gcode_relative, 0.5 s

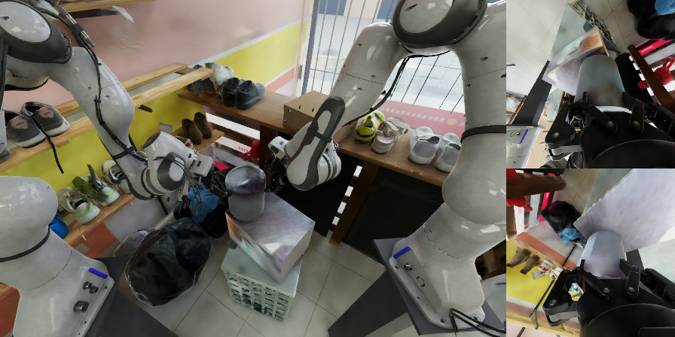R 366 -68 -21, 21 46 -86, -96 -5 -26, 83. L 345 83 -18, 15 -56 -82, 97 22 2, 83. Camera -235 0 624, 73 -3 -69, -6 -100 -2

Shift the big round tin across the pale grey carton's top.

T1 G91 G1 X7.3 Y-9.9 Z-10.8 A-1.0 B0.5 C-0.3 S82.9
T2 G91 G1 X5.0 Y7.0 Z-4.6 A0.2 B0.1 C0.3 S82.9
